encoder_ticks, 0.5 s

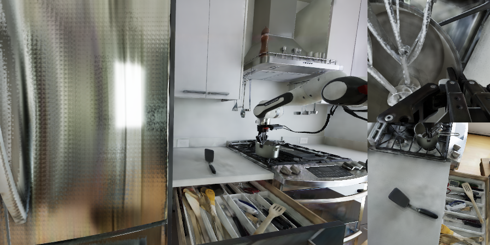R joints -20 17 6 -95 -2 112 -25, 626 -170 129, 0 -1 -100, -18 98 -1, 5. Camera -57 720 380, 94 -34 -9, -33 -94 3
1817,2238,2113,970,2029,3328,1761,5

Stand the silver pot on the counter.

1826,2210,2117,979,1992,3307,1785,0
